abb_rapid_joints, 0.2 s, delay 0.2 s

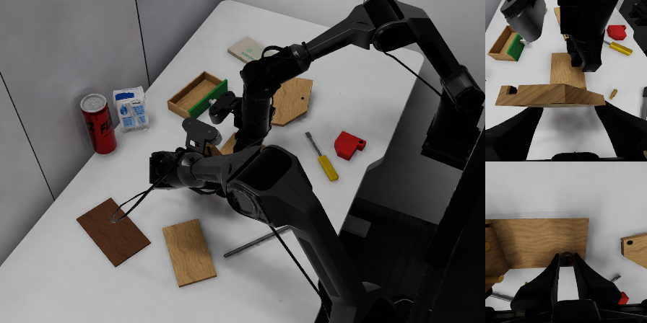R joints 38 130 -97 -6 60 44, 367 -37 38, 6 -2 -100, -7 -100 1, 20. L joints -11 126 -84 -51 58 113, 397 78 66, -4 -67 -74, -100 6 0, 88. Camera -14 731 1023, 30 -57 -77, -89 -46 0
T_ROB_R: MoveAbsJ [38.1,129.5,-97.3,-5.9,60.3,44.2], vmax, fine, tool0;
T_ROB_R: g_MoveTo 19.6;
T_ROB_L: MoveAbsJ [-10.8,125.6,-84.3,-51.5,57.7,113.4], vmax, fine, tool0;
T_ROB_L: g_MoveTo 88.0;

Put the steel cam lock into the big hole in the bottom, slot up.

T_ROB_R: MoveAbsJ [38.0,129.7,-97.7,-6.0,60.1,44.0], vmax, fine, tool0;
T_ROB_R: g_MoveTo 13.2;
T_ROB_L: MoveAbsJ [-10.8,125.5,-84.3,-51.5,57.6,113.3], vmax, fine, tool0;
T_ROB_L: g_MoveTo 81.4;
